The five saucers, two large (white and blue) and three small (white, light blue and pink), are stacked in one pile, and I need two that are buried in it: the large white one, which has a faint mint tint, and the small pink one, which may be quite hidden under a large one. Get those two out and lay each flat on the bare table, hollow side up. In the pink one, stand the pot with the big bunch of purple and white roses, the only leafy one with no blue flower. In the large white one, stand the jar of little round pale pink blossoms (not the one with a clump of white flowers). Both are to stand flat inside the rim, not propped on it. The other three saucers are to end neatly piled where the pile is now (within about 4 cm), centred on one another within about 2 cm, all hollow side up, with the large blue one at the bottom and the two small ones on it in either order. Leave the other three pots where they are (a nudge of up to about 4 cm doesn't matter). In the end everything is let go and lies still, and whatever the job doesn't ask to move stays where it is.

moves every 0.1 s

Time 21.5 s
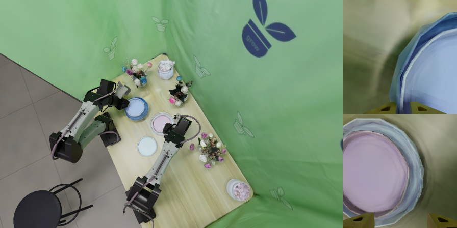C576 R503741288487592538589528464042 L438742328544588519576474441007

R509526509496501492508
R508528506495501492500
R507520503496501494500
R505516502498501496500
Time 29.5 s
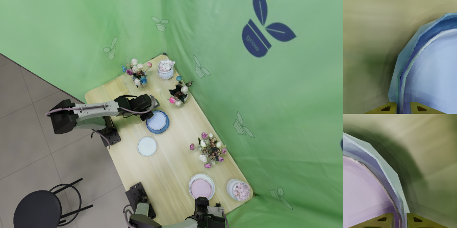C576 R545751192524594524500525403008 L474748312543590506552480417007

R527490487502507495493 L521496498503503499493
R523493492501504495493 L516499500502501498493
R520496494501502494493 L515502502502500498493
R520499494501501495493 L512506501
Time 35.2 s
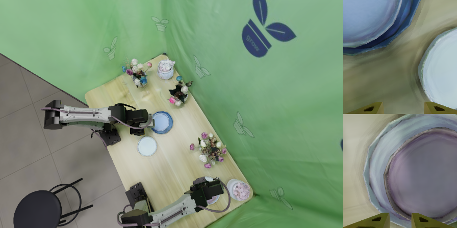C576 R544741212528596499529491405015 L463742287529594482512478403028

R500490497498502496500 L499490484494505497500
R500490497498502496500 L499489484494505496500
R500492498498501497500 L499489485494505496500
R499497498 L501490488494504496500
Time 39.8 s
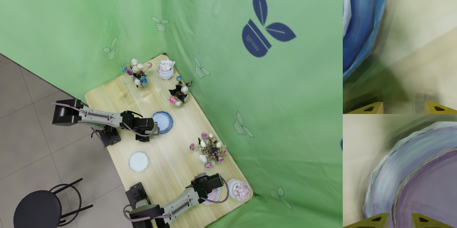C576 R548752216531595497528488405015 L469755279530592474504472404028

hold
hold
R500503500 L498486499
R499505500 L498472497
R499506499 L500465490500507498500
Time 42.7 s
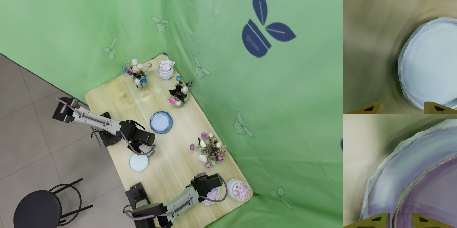C576 R549756216531595498528488405015 L462742259509592461447472420028

R499502499
hold
hold
hold
R499501499500499501485
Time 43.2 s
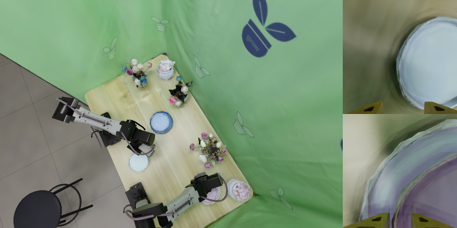C576 R549756216531595497528488405010 L462742259508592461446471421028

R499501499500499501485
R500499500500500500495
R500499500500499500495
R500499500500500500495
hold
R503494501
R506488502
R507475502
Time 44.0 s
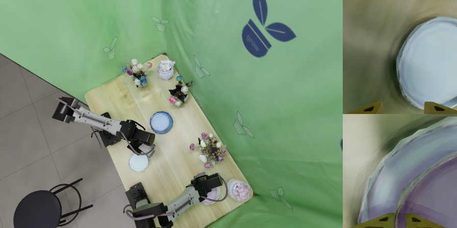C576 R547756215528596496529488405006 L462742259508592461446471421028

R509462503
R505453511501497495495
R503445519502493491495
R504448519503493489495
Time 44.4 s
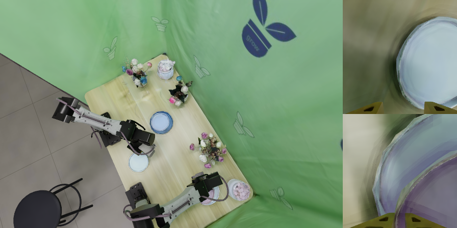C576 R543750217522597495533488406006 L462742259508592461446471421028

R498458524503490487495 L499501500500497499500
R489471526503488489495 L498502501500494498500
R478480528501486491495 L496503501500491498500
R474486527500486492495 L493506502500488497500
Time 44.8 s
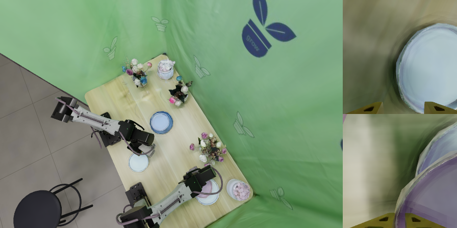C576 R536746225526597500546488412006 L462741258512591460449472419028

R474488527500486491495 L490510504500485498500
R475487526501486491495 L489512505500483499500
R475487526501486491495 L489512506500482499500
R475487526501487491495 L489512506500481499500
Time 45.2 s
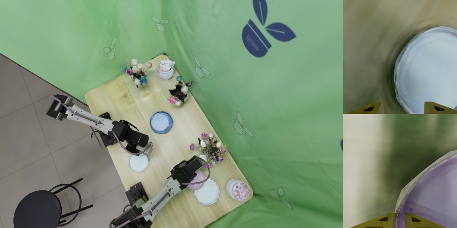C576 R525748233527596503561485422006 L460743258521590461459472413028

R474488527501487491495 L490512507500480499500
R474489527502487491495 L491512507501480499500
R475489527502488491495 L492513507501480499500
R475489527503489491495 L493513508501480498500
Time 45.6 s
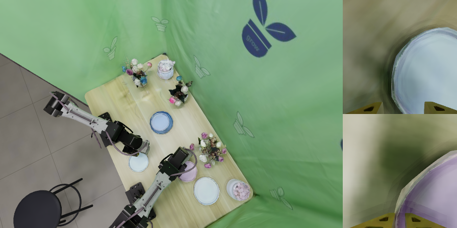C576 R513750242528596506574482436006 L457744258529588463472471408028

R479492525503490492495 L494514508500478498500
R483494522504491492495 L495514509500479498500
R491493516504495493495 L497513509501482498500
R496497511504498494495 L500517508502486499500
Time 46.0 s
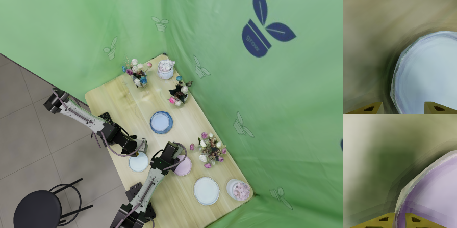C576 R506752247530595510581480445006 L456746258537587467485470406028

R501500509504501495495 L502520506502490499500
R502502507503502495495 L501522506502493501500
R502500505502502496495 L497520507503495502500
R503499504502502496495 L497518506503497501500
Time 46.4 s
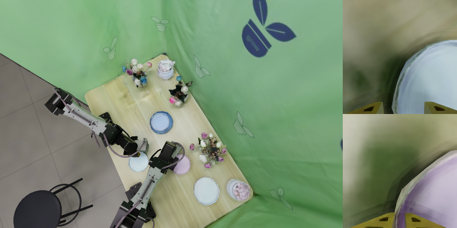C576 R505755248531595510582479446005 L458750257539587469490470405028

R505498506503502496495 L498516504502498500500
R505500506503502496495 L499516503502498500500
R504501505503502496495 L498517504503498501500
R504500504503502496495 L498518504503498501500
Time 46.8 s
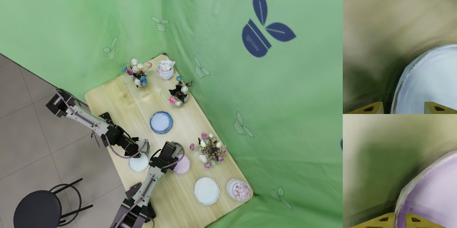C576 R505757248532594511581479446005 L459752256540586468489470405028

R504498504502502496495 L498516505503497501500
R503498503502502497495 L496513506503497501500
R503498503502502498495 L496510507503498501500
R502498502501502498495 L496509507502498500500
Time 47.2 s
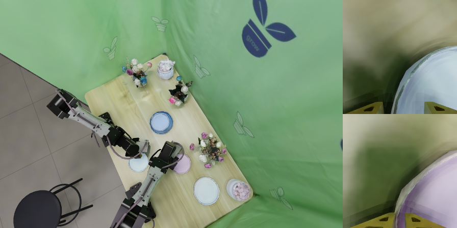C576 R505757249533594511581478446005 L459753255539587469490471405028

R502498502501502498495 L496509507
R502498502501502498495 L496509507502498500500
R502498502501502498495 L497506506
R502498502 L499502503
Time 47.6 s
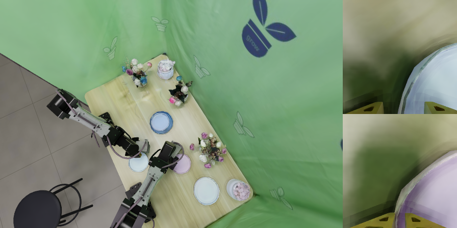C576 R505757249534594511580478445005 L458755257539587470491472405028

R502498502 L499502502
R502498502 L499502502
R501498501 L499502502
R501498501 L499502502
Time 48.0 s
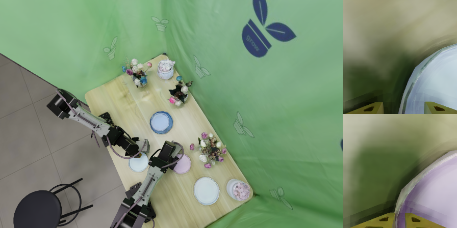C576 R506757249534593511580477444005 L459755257540587470491472405028

R501498501 L499502502
R501498501 L499502502
R501498501 L499502502
R501498501 L499502502
R501498501 L499502502
R501498501 L499502501
R501498502 L499502501
R500499502 L499502501
R501499501 L499502502
R501499501 L499502502
L499502501
L499502501
L499502501
L499502501
R500499501501500500517 L499501499501500501471
R500498501501500500517 L499501497501500501471
R500498500500500500513 L499499495500500501490
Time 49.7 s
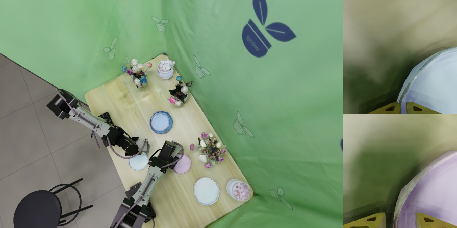C576 R506757249535593511579477444021 L458756257541587472493472404002

L499498496
R499487502 L500498496
R498476504 L500498496
R496462504 L502493495498502500499
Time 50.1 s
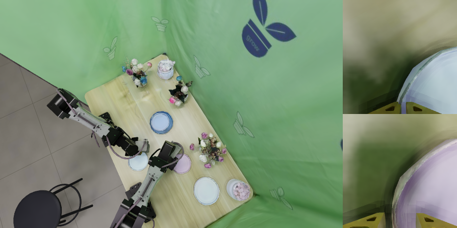C576 R505755248533594508580477445021 L458756257541587472494472404002

R495452505505500498500 L504489493497502499499
R494457502506501498500 L506487492496502499499
R493464499505502498500 L506475493496502499499
R491470493503502499500 L507463493496503499499
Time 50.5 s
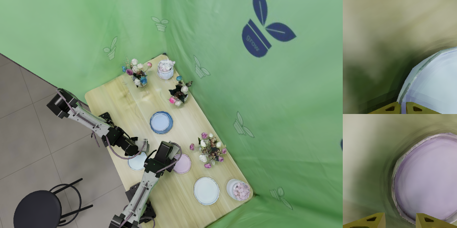C576 R502743246533594509581477446021 L457755258538589474495474404002

R494478496503502499500 L513459505495498497499
R499484501504502499500 L521457514493493494499
R500491503503501499500 L520462514493493493499
R500493502 L519470517494494494499
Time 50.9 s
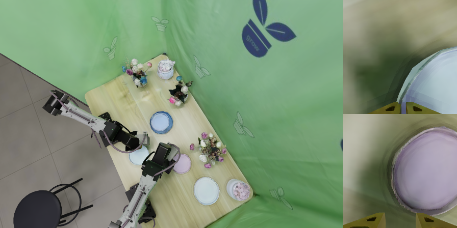C576 R501740245534593511580477445021 L459748266540589479506475403002

R500493502 L519475522494493494499
R500493502 L519477526494492494499
R500494503 L519477527495493494499
R500495502 L519478528495493494499
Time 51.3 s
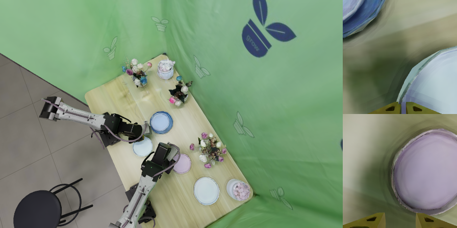C576 R501739246534593512580478444021 L462747279543589486521475406002

R500498501 L520478528495494493499
L521478529496494493499
L521478530496493493499
L522478530497494493499
